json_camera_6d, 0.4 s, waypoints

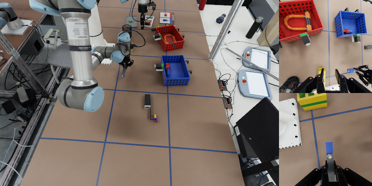R -113 -206 1301, -5 47 88, 97 22 -6, 21. L 25 -530 1336, -1 80 61, -9 60 -79, 42. Camera 1014, 1 -58 -82
{"right": {"position": [-0.113, -0.206, 1.301], "rotation": [0.221, -0.855, 0.470, 0.974, 0.219, -0.059], "gripper": 0.021}, "left": {"position": [0.025, -0.530, 1.336], "rotation": [0.996, 0.063, -0.067, -0.091, 0.603, -0.793], "gripper": 0.042}}

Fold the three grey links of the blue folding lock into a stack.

{"right": {"position": [-0.093, -0.286, 1.294], "rotation": [0.166, -0.986, -0.030, 0.954, 0.153, 0.257], "gripper": 0.000}, "left": {"position": [-0.036, -0.468, 1.290], "rotation": [0.740, 0.339, -0.581, -0.670, 0.290, -0.683], "gripper": 0.042}}
